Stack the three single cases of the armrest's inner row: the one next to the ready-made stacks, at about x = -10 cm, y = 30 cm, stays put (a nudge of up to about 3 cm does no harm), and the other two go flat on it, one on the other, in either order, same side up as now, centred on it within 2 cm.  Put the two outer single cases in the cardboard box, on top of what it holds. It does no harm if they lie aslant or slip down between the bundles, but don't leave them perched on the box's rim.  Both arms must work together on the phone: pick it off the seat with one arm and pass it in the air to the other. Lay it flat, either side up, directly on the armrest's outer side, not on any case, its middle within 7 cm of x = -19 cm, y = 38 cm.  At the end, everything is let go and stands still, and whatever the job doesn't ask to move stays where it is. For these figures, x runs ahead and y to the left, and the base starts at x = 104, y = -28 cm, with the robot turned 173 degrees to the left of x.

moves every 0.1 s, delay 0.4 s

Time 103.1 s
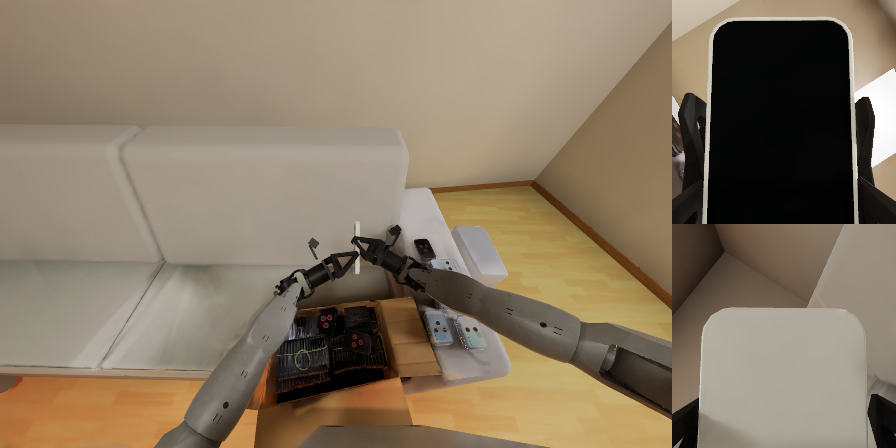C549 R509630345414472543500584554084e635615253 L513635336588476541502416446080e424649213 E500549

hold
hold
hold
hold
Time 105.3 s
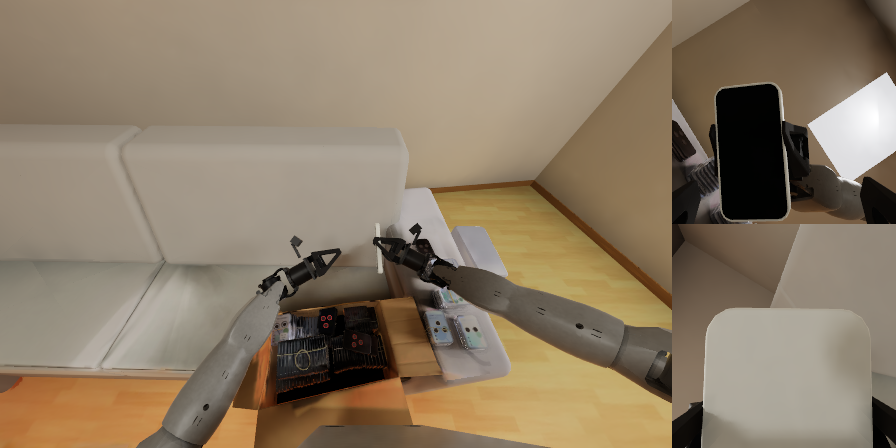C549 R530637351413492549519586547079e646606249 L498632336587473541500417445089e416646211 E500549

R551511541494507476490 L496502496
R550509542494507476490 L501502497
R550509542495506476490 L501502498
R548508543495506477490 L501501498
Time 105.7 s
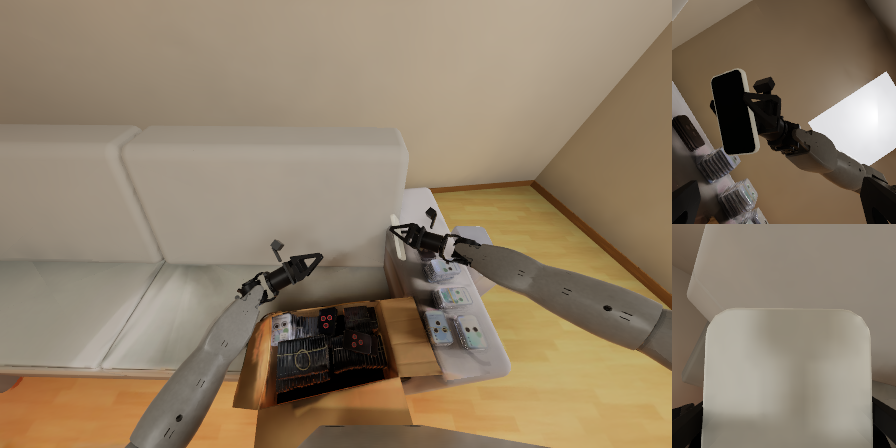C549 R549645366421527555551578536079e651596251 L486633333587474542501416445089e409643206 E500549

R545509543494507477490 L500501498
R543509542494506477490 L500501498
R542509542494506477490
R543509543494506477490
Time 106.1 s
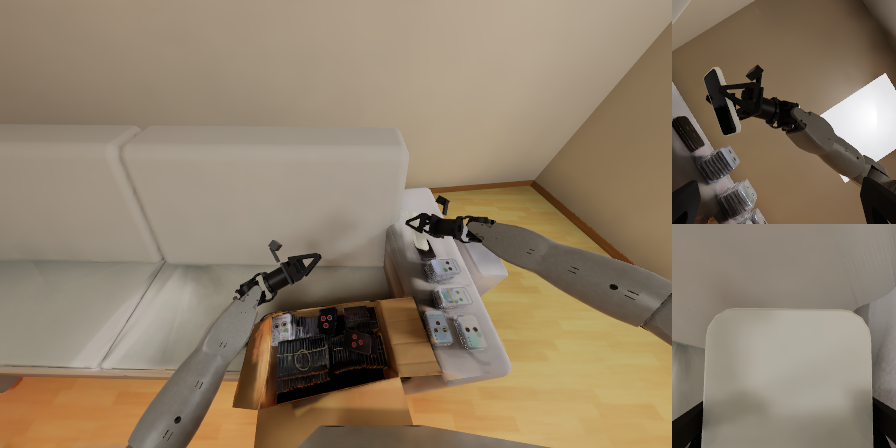C549 R571653381441558557579558523079e650591257 L485633333587474542501416445089e409643205 E500549

R543512543494506477490
R542515543494506477490
R526532532497505484490
R510548521499503491490
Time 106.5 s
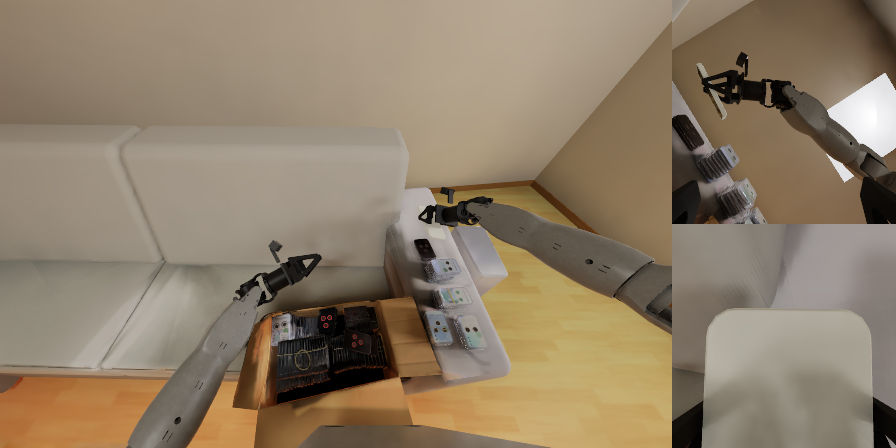C549 R591660395470579554595529510079e644589268 L485633332587474542501416446089e409643205 E500549

R499550508499500497490
R496547499e476512511
R495524500
R499503505
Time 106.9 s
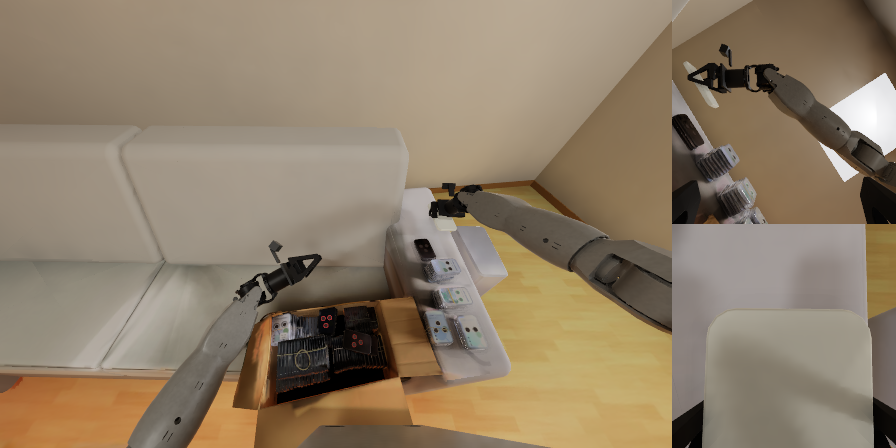C549 R608670409497587550600503501079e632590280 L485633332587474542501416446089e409643205 E500549

R500501503
R498500502
R498499502
R497499502
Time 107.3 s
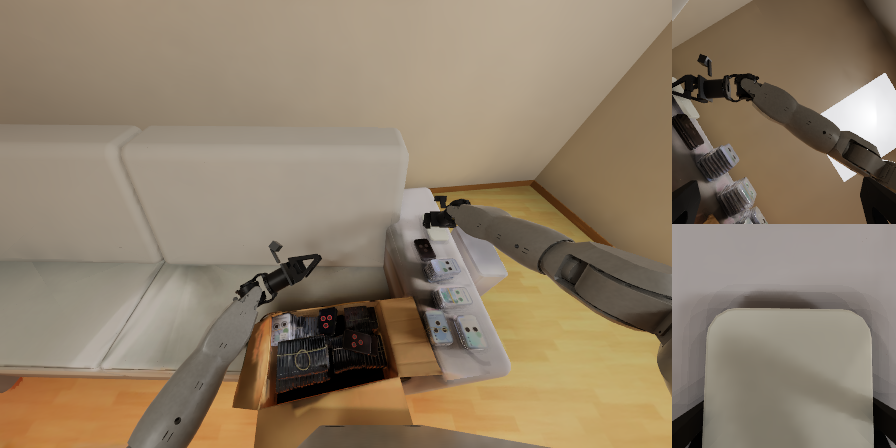C549 R608685409497588548600503502079e625595284 L485633332587474542501416446089e409643205 E500549

R498499501
R498499501
R498499501
hold
R498499501
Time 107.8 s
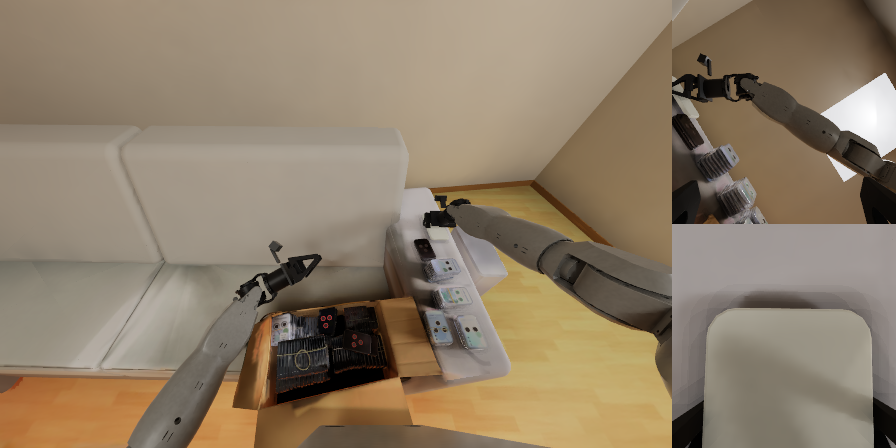C549 R608685409497588548600502502079e624595284 L485633332587474542501416446089e409643205 E500549

R498499500
hold
R499499500500500500514
R500499500500500500511
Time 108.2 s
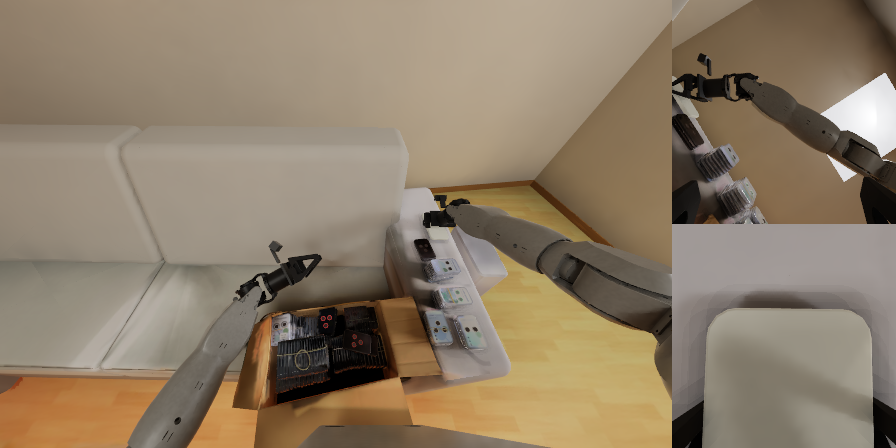C549 R608685409498587548600502501079e624595284 L485633332587474542501416446089e409643205 E500549

R500499500500500500511
hold
R502499499
R502498499
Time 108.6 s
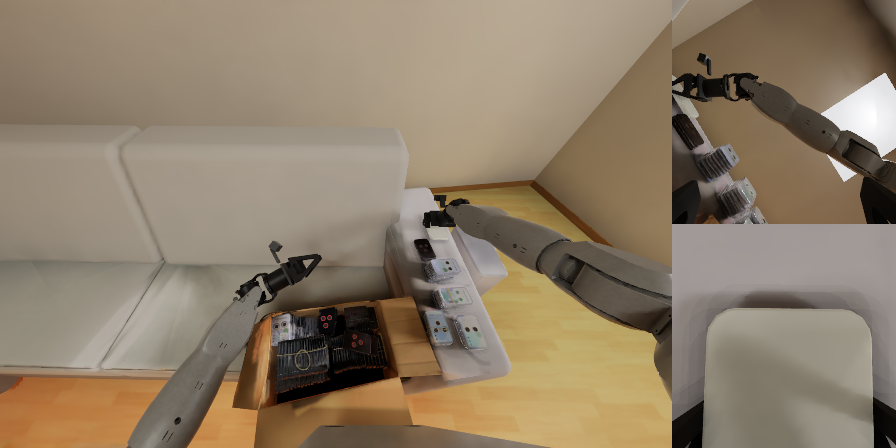C549 R607685410498587549600502502083e624595284 L485633332587474542501416446089e409643205 E500549

R502498499
R502491500
R501485500
R502471493
R503458488
R505451481
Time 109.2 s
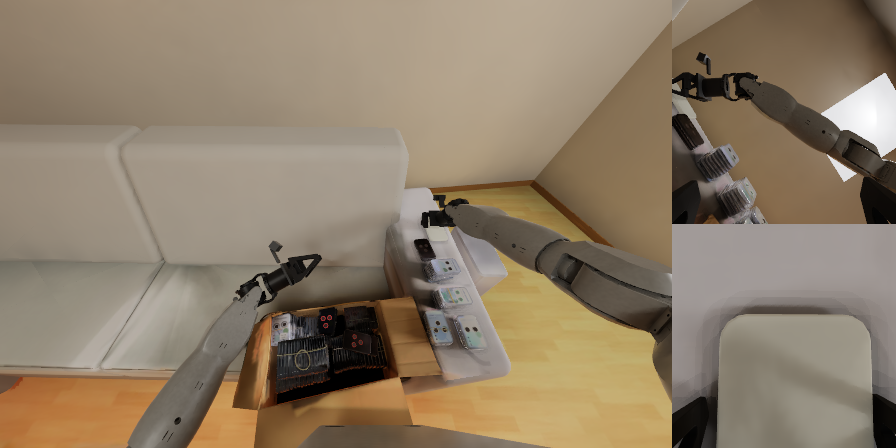C549 R607685410498587549600501502089e624595284 L485633332587474542501416446089e409643205 E500549

R509453475
R508461471
R506467473e530476479
R504476481e520479487
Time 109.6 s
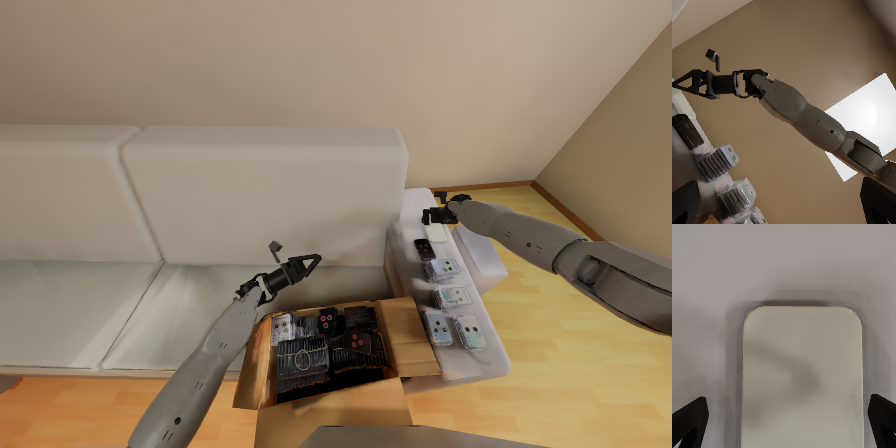C549 R605675406498587549600501502089e631592280 L485633332587474542501416446089e409643205 E500549

R503481490
R503484500
R501492500
R500497500
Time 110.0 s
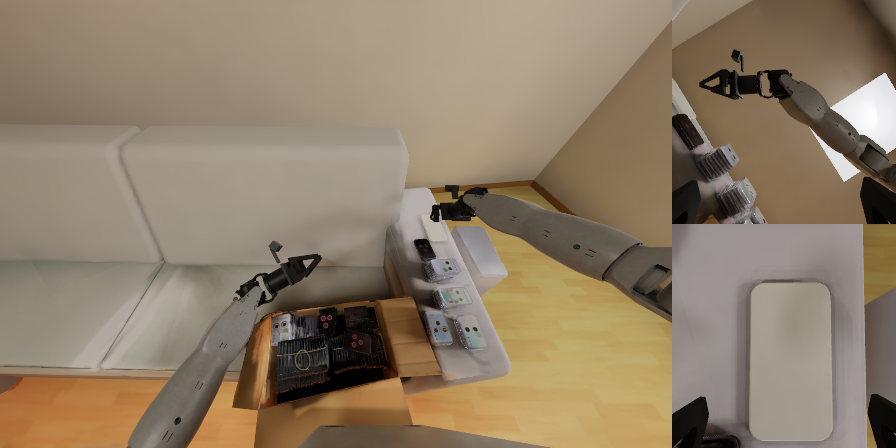C549 R606662396498588548600502502089e643585272 L485633332587474542501416446089e409643205 E500549

hold
hold
hold
hold
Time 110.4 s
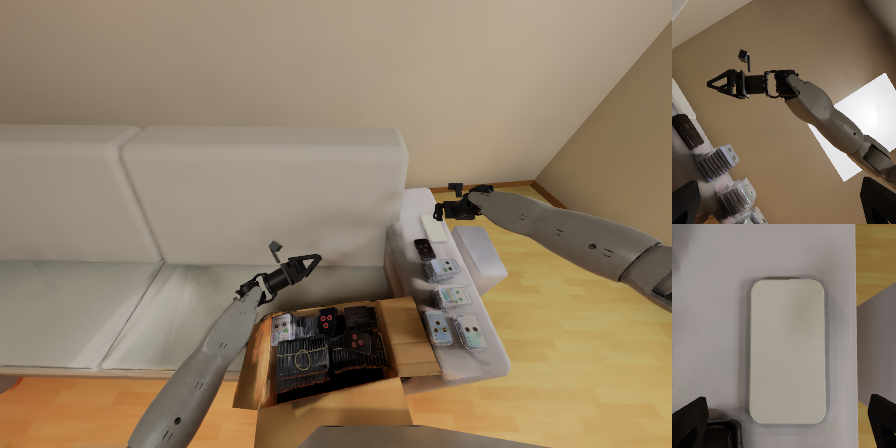C549 R607658395498587549600501502089e645582271 L485633332587474542501416446089e409643205 E500549

hold
hold
R500498500
hold
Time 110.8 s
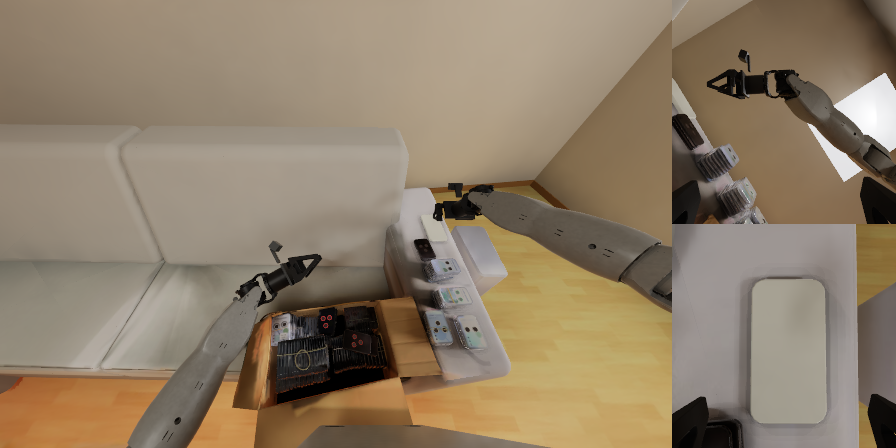C549 R607658395498587549600501502089e645582271 L485633332587474542501416446089e409643205 E500549

hold
hold
hold
hold
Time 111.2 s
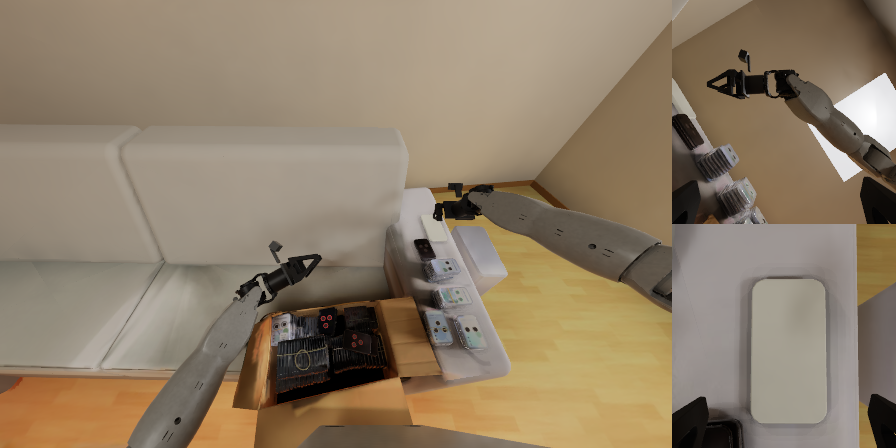C549 R607658395498587549600501502089e645582271 L485633332587474542501416446089e409643205 E500549

hold
hold
hold
hold
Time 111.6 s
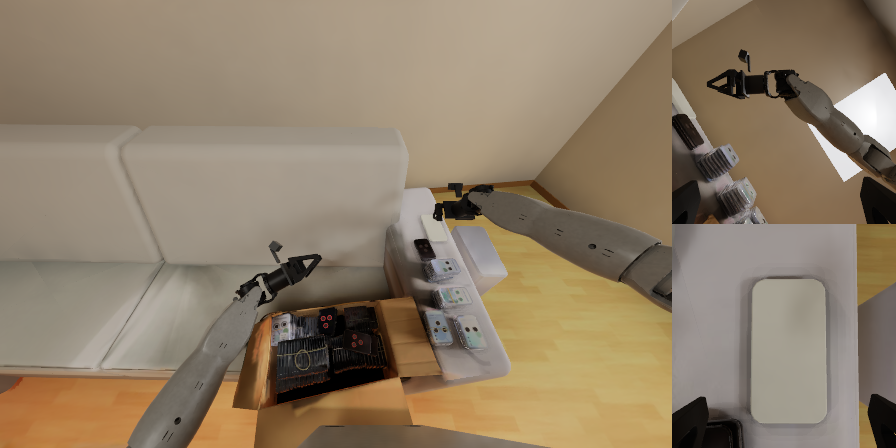C549 R607658395498587549600501502089e645582271 L485633332587474542501416446089e409643205 E500549

done
